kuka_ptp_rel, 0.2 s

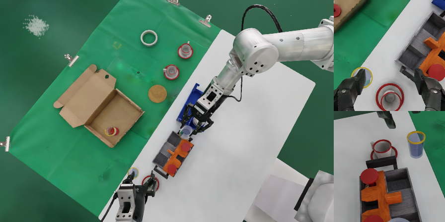R joints 56 37 -145 86 87 -63 39, 345 10 192, 0 65 -76, 98 -16 -13, 41. L joints -56 -61 141 -81 -89 63 -44, 398 261 174, 19 -37 -91, -80 -59 7, 71. Camera 402 84 886, 8 -13 -99, -83 -55 0

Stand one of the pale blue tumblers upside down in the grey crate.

R: PTP_REL {A1 2.53, A2 -3.61, A3 -1.92, A4 -2.86, A5 -1.63, A6 -1.52, A7 -2.18}
R: GRIP(26.9)
L: PTP_REL {A1 -3.58, A2 1.97, A3 1.83, A4 1.52, A5 5.18, A6 2.89, A7 -5.18}
L: GRIP(72.8)
